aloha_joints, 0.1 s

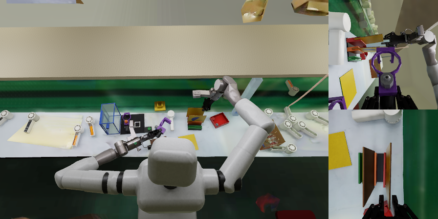R joints 107 39 -127 -64 44 11 70, 520 -253 157, -1 26 -96, 100 -3 -2, 16. L joints -18 65 63 -112 -126 11 -28, 353 48 157, 44 -90 1, -9 -3 100, 30. Camera -139 25 1234, 52 -1 -85, -1 -100 0
[-0.323, 1.138, 1.098, -1.953, -2.195, 0.185, -0.485, 0.43, 1.866, 0.686, -2.211, -1.116, 0.761, 0.200, 1.214, 0.22]

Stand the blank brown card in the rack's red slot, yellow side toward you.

[-0.323, 1.138, 1.098, -1.953, -2.195, 0.185, -0.485, 0.00, 1.871, 0.690, -2.212, -1.118, 0.760, 0.204, 1.212, 0.22]
